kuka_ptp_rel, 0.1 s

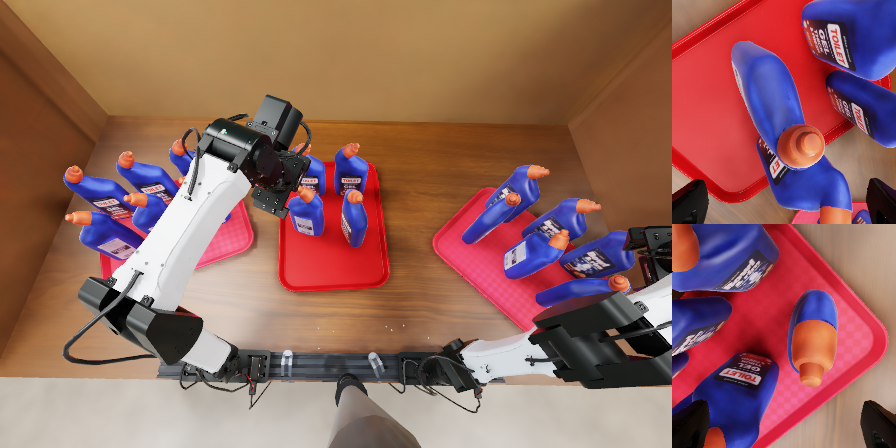R joints -61 101 113 -88 1 31, 176 -560 269, 12 -20 -97, -99 2 -13, 74. L joints -23 97 104 -77 0 -88, 337 97 260, 31 -16 -94, 86 -38 34, 78. Camera 5 6 811, 42 -1 -91, 1 -100 1

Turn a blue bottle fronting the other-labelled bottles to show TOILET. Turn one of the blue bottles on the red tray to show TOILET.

R: PTP_REL {A1 -0.67, A2 1.89, A3 3.16, A4 -2.21, A5 -0.23, A6 0.22}
R: GRIP(73.4)
L: PTP_REL {A1 -0.24, A2 1.32, A3 2.13, A4 -1.36, A5 0.08, A6 -0.99}
L: GRIP(77.4)
